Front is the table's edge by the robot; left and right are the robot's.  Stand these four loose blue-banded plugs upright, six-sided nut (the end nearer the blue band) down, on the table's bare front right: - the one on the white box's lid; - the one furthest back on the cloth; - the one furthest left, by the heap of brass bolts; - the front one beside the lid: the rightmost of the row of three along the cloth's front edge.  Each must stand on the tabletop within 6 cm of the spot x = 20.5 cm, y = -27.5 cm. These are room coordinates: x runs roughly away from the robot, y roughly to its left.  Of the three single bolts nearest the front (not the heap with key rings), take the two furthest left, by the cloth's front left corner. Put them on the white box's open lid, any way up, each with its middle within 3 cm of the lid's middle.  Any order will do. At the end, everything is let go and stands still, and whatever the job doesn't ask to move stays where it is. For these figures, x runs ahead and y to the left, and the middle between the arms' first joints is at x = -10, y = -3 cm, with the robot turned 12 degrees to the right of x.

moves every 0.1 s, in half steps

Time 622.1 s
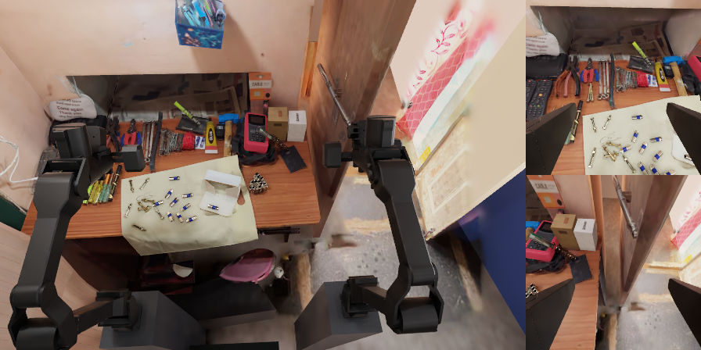C559 R560674378497565576600498505087 L407670371498562579600499504086

L506510501496502501500
L523536508482512508500
L546570513463524516500
L568600510449536525500
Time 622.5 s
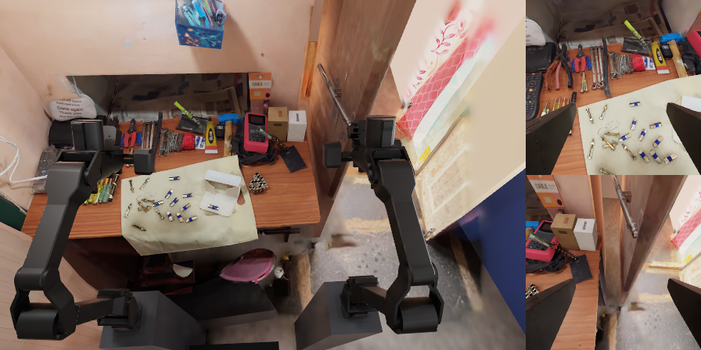C559 R560674378497565576600498505086 L413679373501574567600505493086

L582620499437546530500
L591632483431556537500
L593632465427564540500
L588624449428568542500
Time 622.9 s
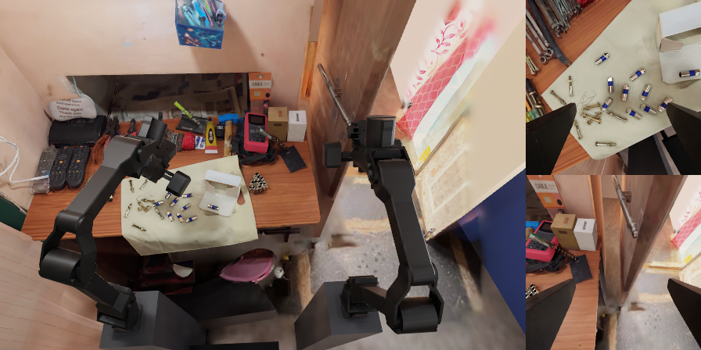C559 R560674378497565576600498505086 L432705368497597524584515448086

L577610438430566543500
L563592437437562540500
L547570441446554534500
L532548454459542525500
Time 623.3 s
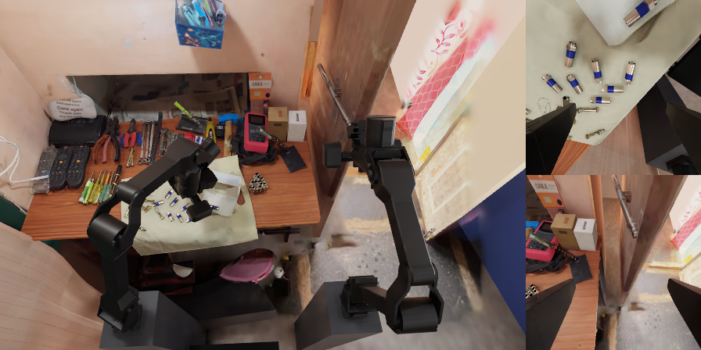C559 R560674378497565576600498505086 L444723356475596489552504415086

L517526471476526515500
L505508489490510506500
hold
hold
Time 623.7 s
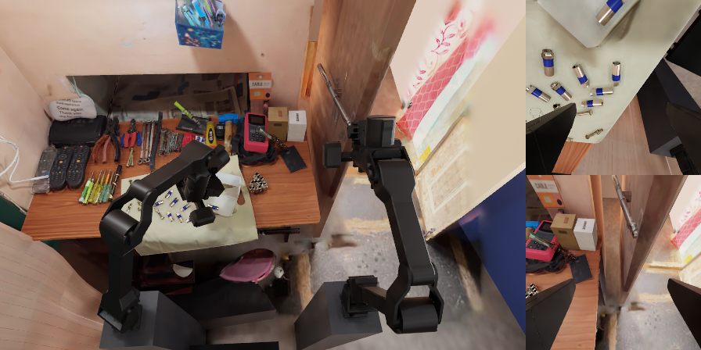C559 R560674378497565576600498505086 L445725353470594485545500411086

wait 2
L500512502500500500495
L500522500500502500495
L500528502500502500492
L499528504500502500492
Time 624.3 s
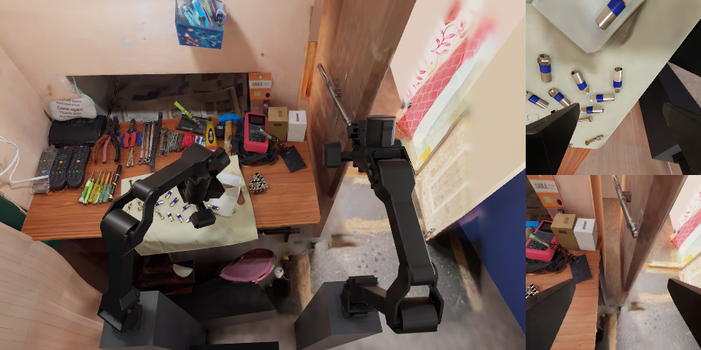C559 R560674378497565576600498505086 L445729354470594485545500411073

L499528504500502500492
L498528501500500500492
L498528501500500500492
L498528500500500500492
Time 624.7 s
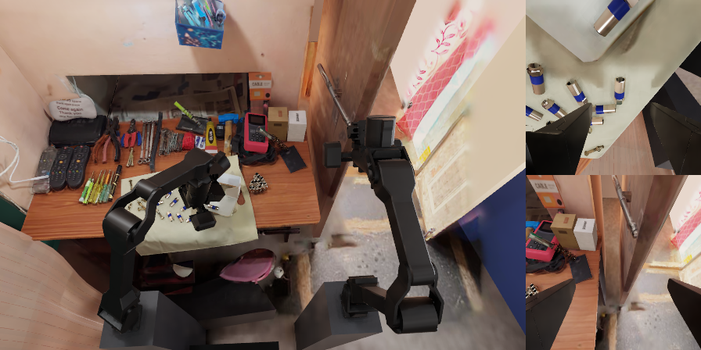C559 R560674378497565576600498505086 L445735354470594485545500411058

L500526500500502500492
L500524500500500500492
L500520500500500500492
L500516500500500500492
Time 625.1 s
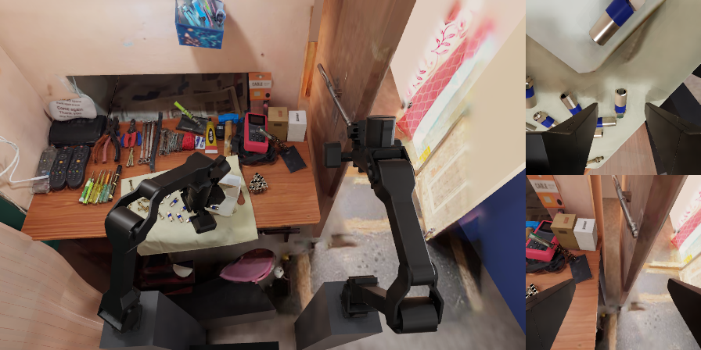C559 R560674378497565576600498505086 L445739354470594485544500410038

L500512500500500500492
L500510500500500500492
L500504500500500500492
L500502500500500500492
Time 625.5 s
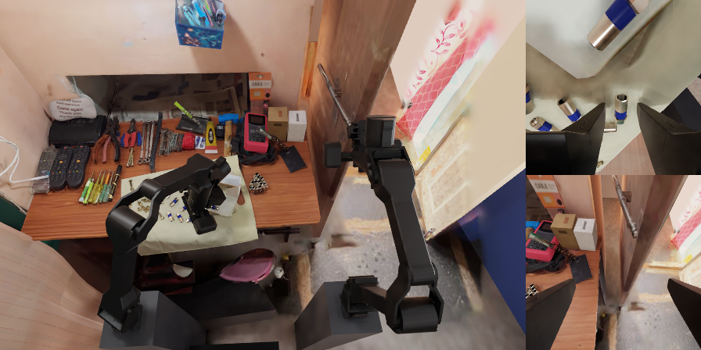C559 R560674378497565576600498505086 L445740354470594485544500410027

L500500500500500500492
L500500500500500500492
L500500498500500500495
L500500500500500500492
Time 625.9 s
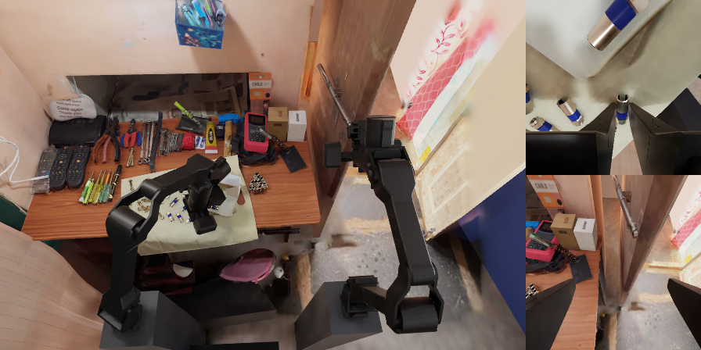C559 R560674378497565576600498505086 L445741354470594485544500410010

L500500500500500500495
L500500500500500500495
L500500500500500500495
L500494500500502500495
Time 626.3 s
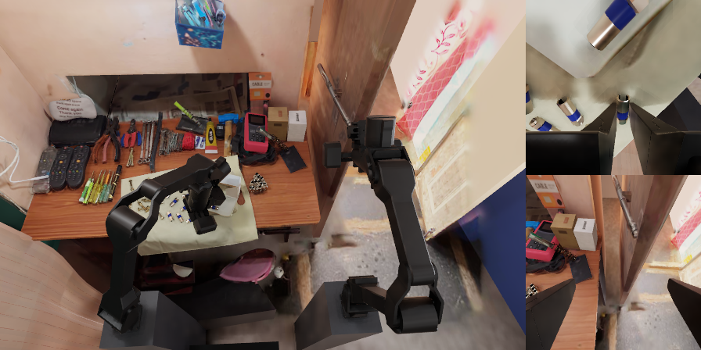C559 R560674378497565576600498505086 L445740354470594485544500410009

L500490498500500500495
L500480500500500500495
L500474500500500500506
L500472500507500496500
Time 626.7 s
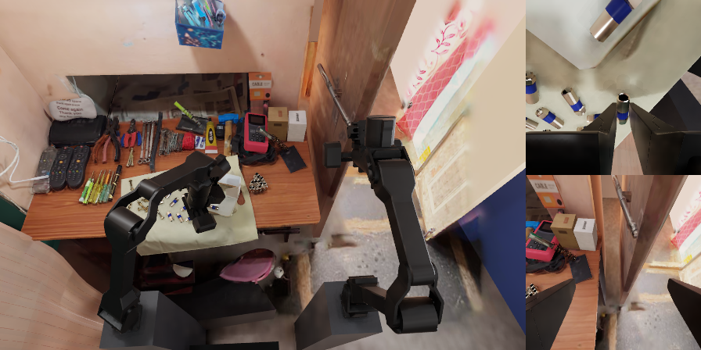C559 R560674378497565576600498505086 L445737354470594486544501410009

L502472500514500491500
L502472499524500487500
L504472499531502483500
L504472499533502481500
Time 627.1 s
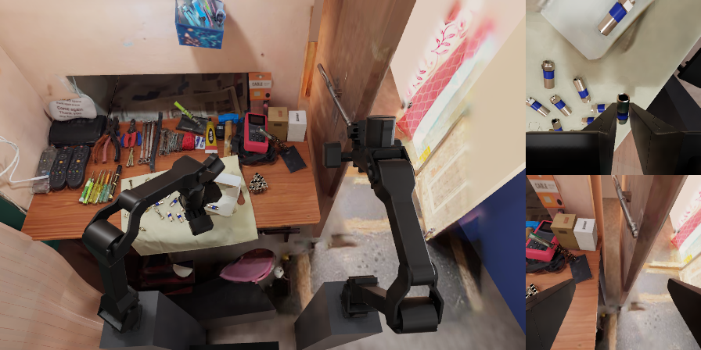C559 R560674378497565576600498505086 L445731353479598502544511411009

L505474497532502479500
L504472499532502479500
L504474499532502479500
L504472499527502484500
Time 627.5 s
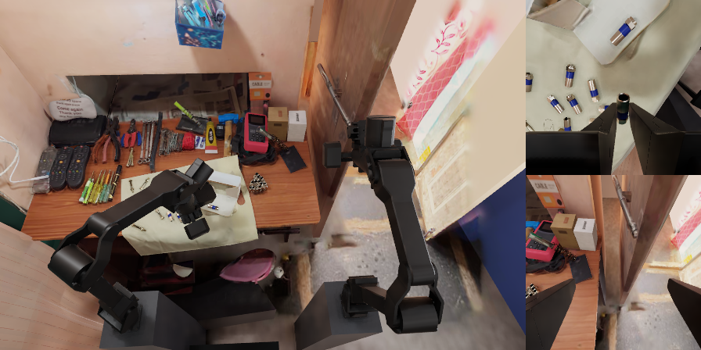C559 R560674378497565576600498505086 L446725353493597524546524414009

L504472499519500488500
L502482500510500494500
L498494500
hold
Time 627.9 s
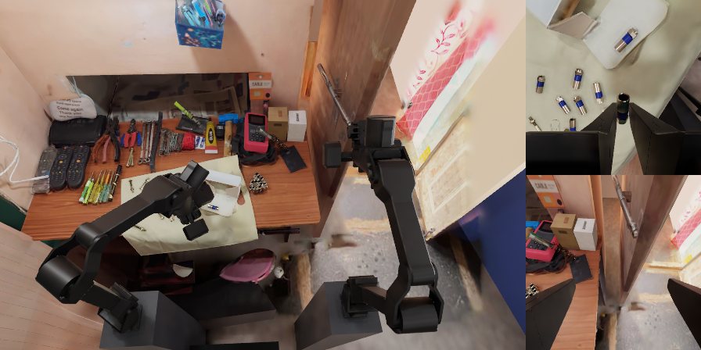C559 R560674378497565576600498505086 L447722353497595530546528416009

hold
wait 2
L512498509503500497500
L545496534510498492500
L596490562520498484500
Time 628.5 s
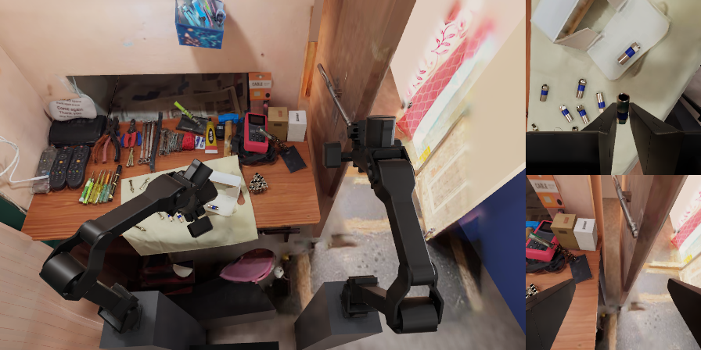C559 R560674378497565576600498505086 L453722357500594534547530417009

L645490582527498474500
L683490587531496466500
L710492577531496458500
L727494555528498453500
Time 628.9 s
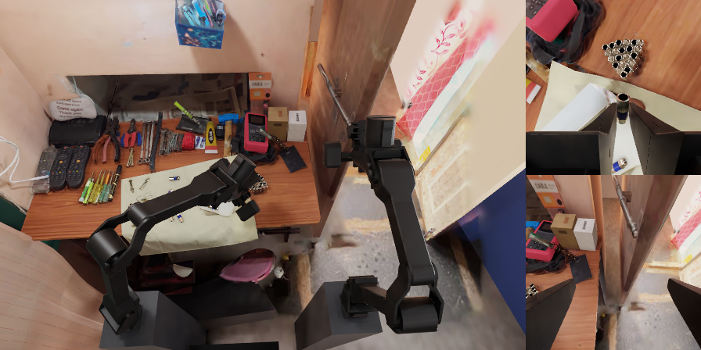C559 R560674378497565576600498505086 L490721373521582553557533425009

L729498533524500450500
L712502508520500451500
L681502490515500454500
L636502481508502465500
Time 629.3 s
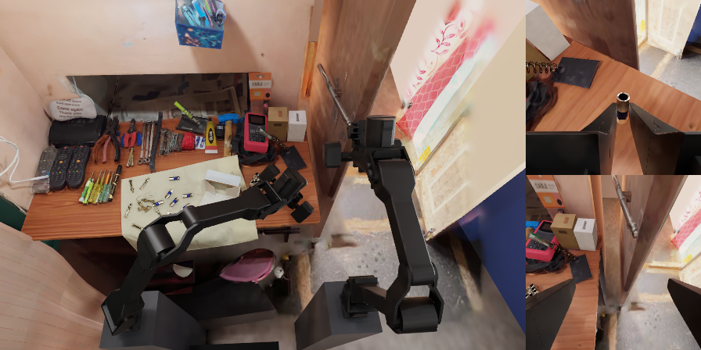C559 R560674378497565576600498505086 L530723373545565562566523428009

L582502485503502478500
L532500495500500490500
L506500501
hold
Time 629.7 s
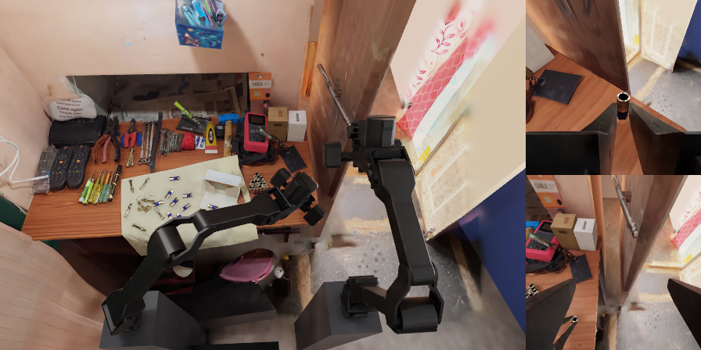C559 R560674378497565576600498505086 L537724372549561562567519428009

hold
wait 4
L502508500504498493500
L500520500505496487500
L500528500506494477500
